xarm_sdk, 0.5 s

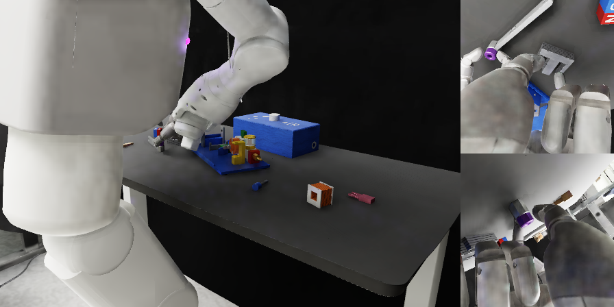R 308 200 28, -24 60 -76, -90 -43 -5, 27, tips -42 -81 195, -38 -114 195, -19 -80 97, 0 -82 92, 20 -87 81. L 390 265 66, 2 -8 -100, 96 -26 4, 25, tips -42 84 195, -41 116 196, -17 78 100, 1 80 93, 21 82 84. Camera -416 -699 347, 73 62 -30, 65 -76 0
right.set_servo_cartesian([307.9, 199.7, 27.8, -176.1, 40.1, -62.2])
right.set_gripper_position(240)
right.move_thumb(-41.7, -81.5, 195.2)
right.move_index(-38.2, -113.9, 194.5)
right.move_middle(-19.2, -79.9, 96.5)
right.move_ring(0.2, -82.0, 92.4)
right.move_little(20.0, -87.5, 80.9)
left.set_servo_cartesian([389.8, 265.2, 65.7, 177.8, 4.0, 74.5])
left.set_gripper_position(220)
left.move_thumb(-42.2, 83.7, 194.9)
left.move_index(-40.5, 116.4, 196.1)
left.move_middle(-16.6, 78.2, 100.3)
left.move_ring(1.2, 79.6, 92.9)
left.move_little(20.8, 82.4, 84.1)

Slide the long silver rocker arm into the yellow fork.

right.set_servo_cartesian([308.9, 197.9, 33.9, -176.1, 40.1, -62.2])
right.set_gripper_position(261)
right.move_thumb(-41.4, -81.9, 195.0)
right.move_index(-38.1, -113.6, 194.4)
left.set_gripper_position(187)
left.move_thumb(-41.5, 85.0, 194.3)
left.move_index(-39.9, 114.6, 195.4)
left.move_ring(1.2, 79.7, 92.9)
